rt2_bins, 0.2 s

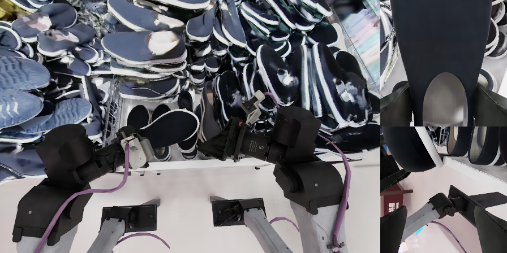R 206 -71 344, 43 80 -42, 15 -52 -84, 73. L 242 105 314, 52 -73 -45, -85 -36 -40, 56. Camera 109 -5 764, 35 -4 -94, -5 -100 3

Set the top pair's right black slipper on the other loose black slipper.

0 143 119 129 117 128 157 37 134 128 119 128 122 109 132
